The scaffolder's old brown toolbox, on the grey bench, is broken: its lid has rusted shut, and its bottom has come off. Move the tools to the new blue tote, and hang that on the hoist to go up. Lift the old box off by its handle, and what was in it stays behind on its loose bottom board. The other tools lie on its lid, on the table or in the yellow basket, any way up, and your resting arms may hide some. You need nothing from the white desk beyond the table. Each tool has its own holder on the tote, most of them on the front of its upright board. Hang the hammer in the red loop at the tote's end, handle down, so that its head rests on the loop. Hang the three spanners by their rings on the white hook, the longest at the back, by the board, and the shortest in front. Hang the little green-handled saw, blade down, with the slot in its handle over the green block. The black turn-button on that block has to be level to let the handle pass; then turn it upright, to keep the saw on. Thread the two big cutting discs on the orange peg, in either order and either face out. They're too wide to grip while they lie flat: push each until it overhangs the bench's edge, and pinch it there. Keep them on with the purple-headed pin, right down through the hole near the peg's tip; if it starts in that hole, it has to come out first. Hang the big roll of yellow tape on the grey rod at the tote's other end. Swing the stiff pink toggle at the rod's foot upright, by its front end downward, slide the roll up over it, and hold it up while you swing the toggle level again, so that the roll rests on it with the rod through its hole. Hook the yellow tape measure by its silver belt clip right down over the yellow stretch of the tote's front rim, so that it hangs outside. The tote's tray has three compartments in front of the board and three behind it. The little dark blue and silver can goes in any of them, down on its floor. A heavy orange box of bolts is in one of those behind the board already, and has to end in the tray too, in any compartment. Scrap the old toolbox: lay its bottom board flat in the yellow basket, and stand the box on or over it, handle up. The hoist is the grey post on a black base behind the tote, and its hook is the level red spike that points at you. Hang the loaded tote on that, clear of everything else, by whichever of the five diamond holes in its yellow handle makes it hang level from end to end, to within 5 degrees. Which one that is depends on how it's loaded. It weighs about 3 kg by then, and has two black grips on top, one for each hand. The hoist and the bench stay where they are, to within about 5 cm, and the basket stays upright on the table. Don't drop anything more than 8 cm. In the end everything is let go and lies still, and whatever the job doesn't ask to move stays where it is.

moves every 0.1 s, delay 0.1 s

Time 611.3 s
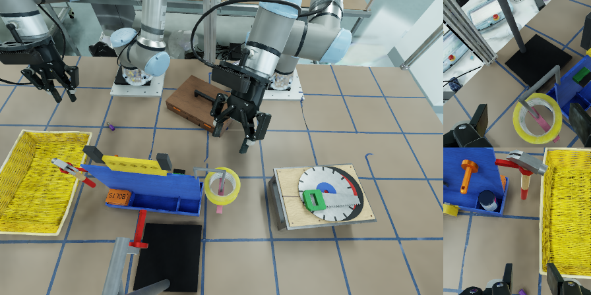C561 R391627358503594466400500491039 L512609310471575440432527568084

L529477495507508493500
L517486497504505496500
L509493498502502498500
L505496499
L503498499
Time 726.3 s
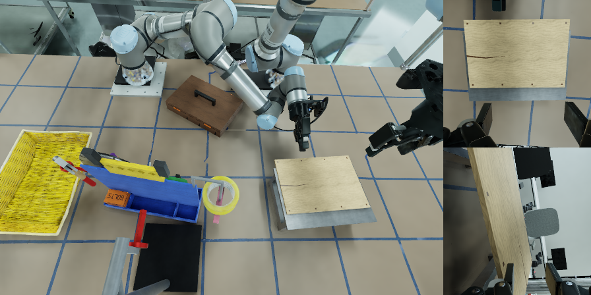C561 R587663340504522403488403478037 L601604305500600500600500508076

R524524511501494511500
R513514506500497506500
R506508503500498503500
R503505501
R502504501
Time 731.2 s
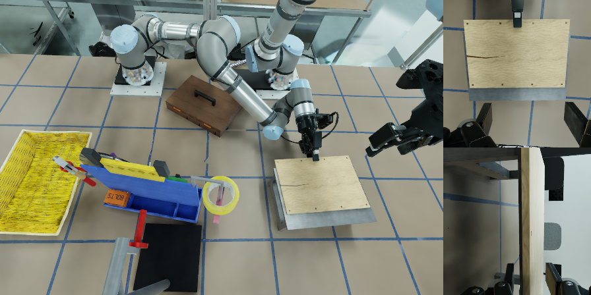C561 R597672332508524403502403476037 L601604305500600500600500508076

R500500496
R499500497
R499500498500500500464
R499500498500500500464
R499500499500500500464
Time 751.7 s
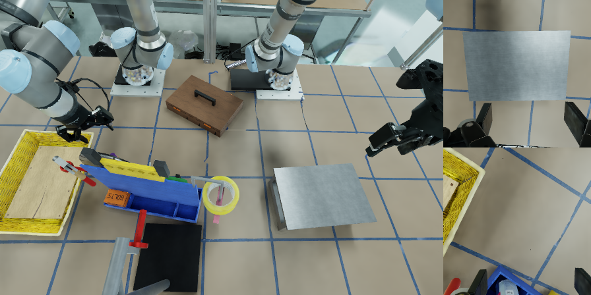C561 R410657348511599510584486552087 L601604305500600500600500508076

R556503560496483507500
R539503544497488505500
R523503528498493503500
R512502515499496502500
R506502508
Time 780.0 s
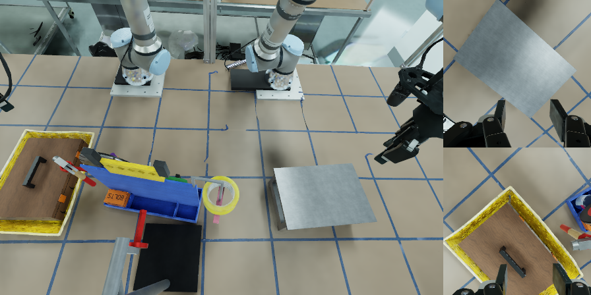C561 R370610340500600500577500436050 L601604305500600500570500572050

R501496501 L500500500500495500500
R501497501 L500500500500495500500
R501497501 L500500500500495500500
R501498501 L500500500500495500500
R501498501500501500500 L500500500500495500500
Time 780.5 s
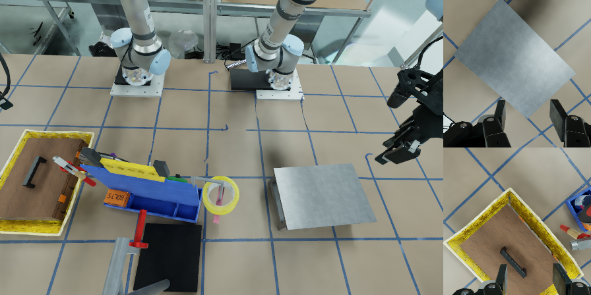C561 R370609340500600500576500435050 L601604305500600500566500575050

R501498501 L500500500500496500500
R501498501 L500500500500496500500
R501498501500525500500 L500500500500473500500
R501498501500548500500 L500500500500451500500
R501499501500570500500 L500500500500430500500
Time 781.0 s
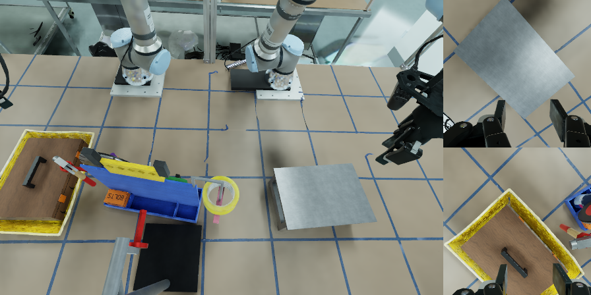C561 R370608340500600500572500430050 L601604305500600500558500581050

R500500501500584500500 L499500500500416500500
R500500500500591500500 L499500500500409500500
R500500500500595500500 L499500500500405500500
R500500500500599500500 L499500500500401500500
R500500500500602500500 L500500500500398500500
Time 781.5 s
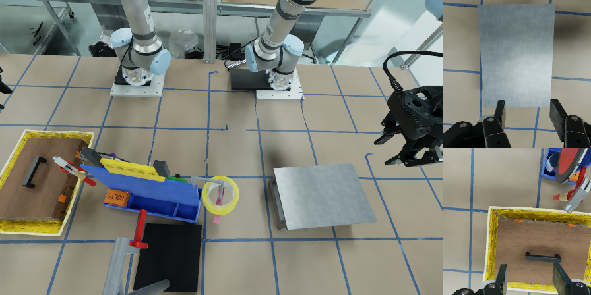C561 R371608340500600500500500400050 L601604305500600500483500599050

R499501500500581500500 L500500500500418500500
R499501500500561500500 L500500500500438500500
R499501500500541500500 L500500500500459500500
R499501500500523500500 L500500500500477500500
R500502499500512500500 L499500500500489500500
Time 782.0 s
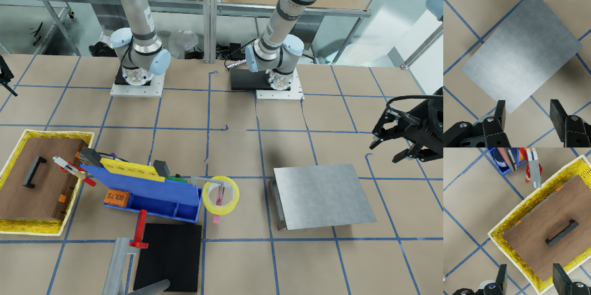C561 R371607340500600500434500425050 L601604305500600500421500562050

R503503495498508501500 L499500500500495500500
R507506489496507503500 L499500500
R513509482493509505500 L499501500
R519511475489512507500 L500501500
R526513469485515508500 L500501500
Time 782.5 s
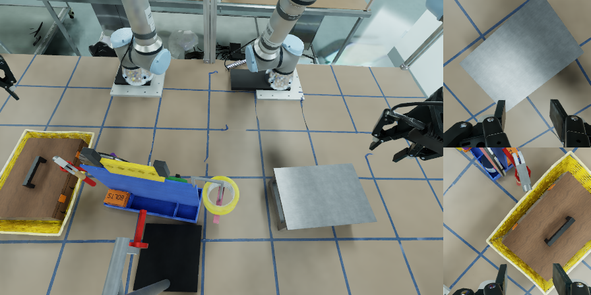C561 R372608338497600497426496433050 L601604305500600500417500556050

R534513465481518508500 L500500500
R541513463477521507500
R549511462474523505500
R556509464471525503500
R563506467468525500500
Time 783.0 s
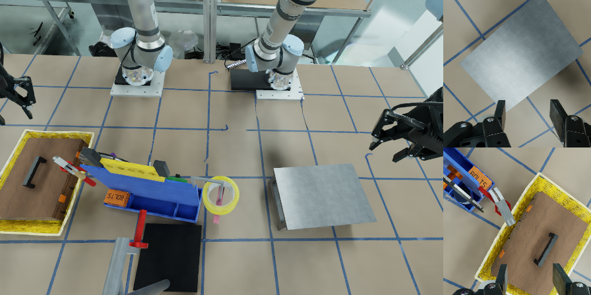C561 R382612327487597478416477451050 L601604305500600500417500556050

R568503472466525496500
R572500479464525493500
R575497486464524489500
R575494494464522485500
R573492501465520483500
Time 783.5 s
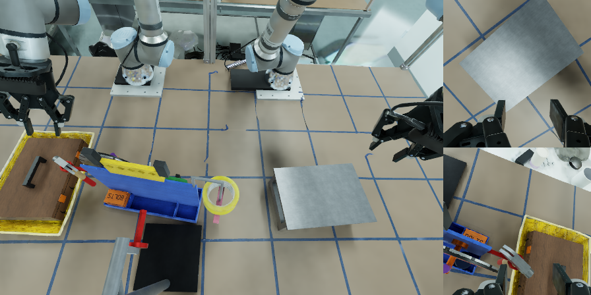C561 R403612318480584450406469485050 L601604305500600500417500556050

R569490508467518481500
R563489513470515480500
R556489516473513480500
R548490518477510481500
R538492516482508484500
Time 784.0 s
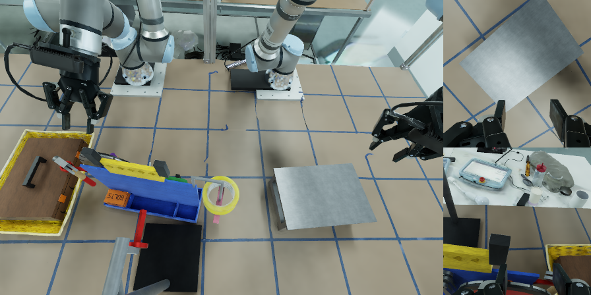C561 R423609320483567427402486510050 L601604305500600500417500556050

R527495513487505488500
R517498509492503492500
R509500506495502496500
R505501503498501498500
R502501502
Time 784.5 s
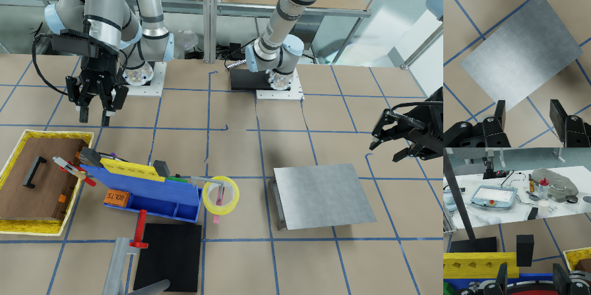C561 R431607323486558420401499517050 L601604305500600500417500556050

hold
hold
R500502500
R500502500
R500502500
R500502500
R499502500
R499502500
R499502500
R499502500
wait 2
L497501498
L490503493498499499500
L479506486495498497500
L465510477492497495500
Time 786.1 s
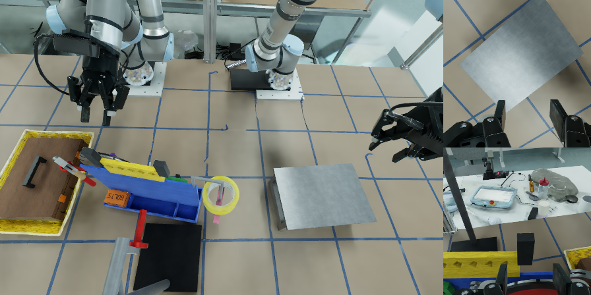C561 R431607324486558420401500517050 L600604305501600499417501556050

L449513470488496493500
L432514464484495493500
L414514461480494493500
L398514461477493494500
L382513465473492496500
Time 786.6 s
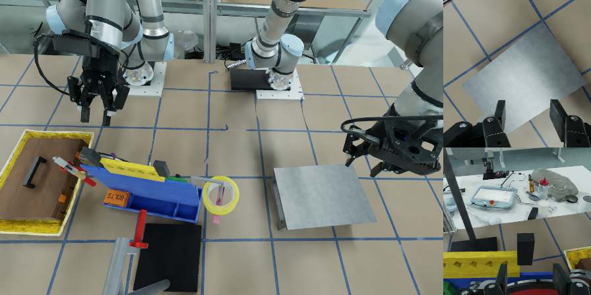C561 R431607324486558420401500517050 L584608295507599487415513552050

L369511472470491499500
L396507482476493500500
L388505490475493503500
L381502500474493506500
L367500510471492510500
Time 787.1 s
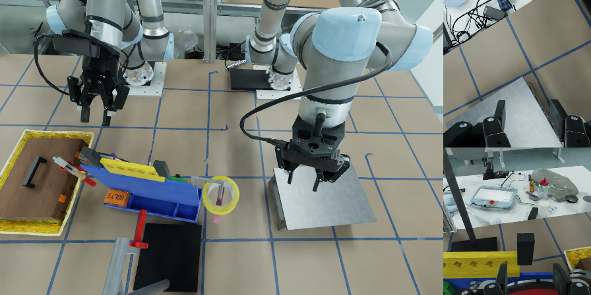C561 R431607324486558420401500517050 L549612288511592462412527539050

L393499511477494509500
L389497521476494513500
L388495531476495516500
L383493542475495519500
L382491552475495522500
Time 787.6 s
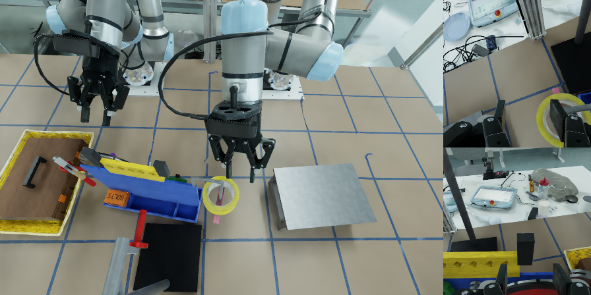C561 R431607324486558420401500517050 L514612292505580440407526526050

L389490558477496523500
L402489560480497523500
L418490557484497521500
L436491549487498518500
L455493537491499514500
